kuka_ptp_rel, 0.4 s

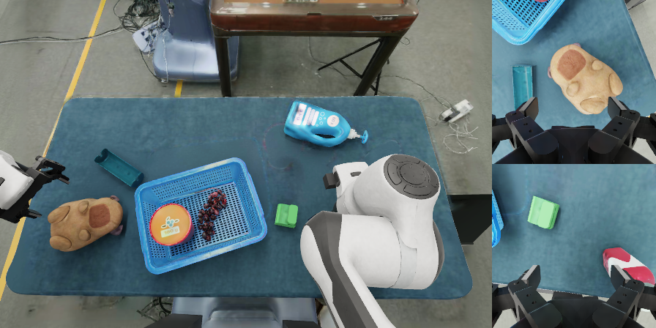R joints -5 -23 8 -156 5 132 -57, 375 -231 207, -2 1 -100, 19 -98 -1, 85. L joints 11 -16 15 -141 5 125 94, 398 450 260, 0 0 -100, -89 45 0, 85. Camera 253 -31 859, 38 3 -92, 5 -100 -2

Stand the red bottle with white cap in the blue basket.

R: PTP_REL {A1 -2.96, A2 -1.72, A3 -5.79, A4 -1.07, A5 -3.62, A6 -0.55, A7 -9.21}
R: GRIP(84.7)
L: GRIP(85.0)
